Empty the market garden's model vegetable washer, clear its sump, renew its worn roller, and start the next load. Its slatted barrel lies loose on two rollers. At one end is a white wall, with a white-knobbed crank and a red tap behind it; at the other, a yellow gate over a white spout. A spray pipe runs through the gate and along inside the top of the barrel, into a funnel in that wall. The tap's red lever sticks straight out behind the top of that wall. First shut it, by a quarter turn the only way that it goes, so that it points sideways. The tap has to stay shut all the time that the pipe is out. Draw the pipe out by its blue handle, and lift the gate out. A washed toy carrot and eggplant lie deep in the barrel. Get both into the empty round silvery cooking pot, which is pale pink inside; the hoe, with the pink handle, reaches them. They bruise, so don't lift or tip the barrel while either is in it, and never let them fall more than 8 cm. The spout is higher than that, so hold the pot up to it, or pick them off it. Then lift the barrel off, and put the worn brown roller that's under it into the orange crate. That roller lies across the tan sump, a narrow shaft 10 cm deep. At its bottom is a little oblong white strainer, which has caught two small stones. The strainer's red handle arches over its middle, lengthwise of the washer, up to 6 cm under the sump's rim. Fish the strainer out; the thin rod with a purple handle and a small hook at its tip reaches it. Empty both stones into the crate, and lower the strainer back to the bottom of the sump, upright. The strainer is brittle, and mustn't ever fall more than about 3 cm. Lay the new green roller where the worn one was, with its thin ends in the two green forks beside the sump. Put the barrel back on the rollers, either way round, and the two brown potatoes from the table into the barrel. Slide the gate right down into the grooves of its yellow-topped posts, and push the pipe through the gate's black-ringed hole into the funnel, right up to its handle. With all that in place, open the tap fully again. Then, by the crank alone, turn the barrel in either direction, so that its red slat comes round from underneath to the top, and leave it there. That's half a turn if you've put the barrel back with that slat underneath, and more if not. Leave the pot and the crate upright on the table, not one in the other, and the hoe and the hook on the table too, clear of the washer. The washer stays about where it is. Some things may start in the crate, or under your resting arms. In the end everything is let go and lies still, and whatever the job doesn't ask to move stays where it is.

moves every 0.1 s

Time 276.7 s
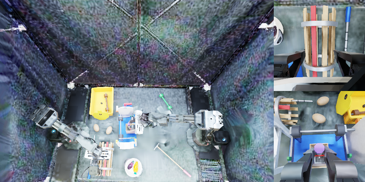C563 R488767318440580501501499600016 L448773270506599484600494498061

R500513500
R500513500
R499511499
R500508500
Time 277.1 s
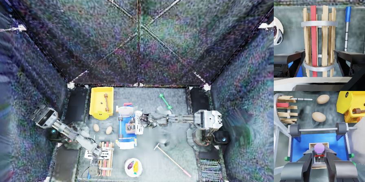C563 R488769318440580501501499600016 L448773270506599484600494498061

R500506500
R500505500
R500505500
R500504499
R500505500
R500504500
R500504500
R500505500
R500505500
R500505500
R500503499
R500504500
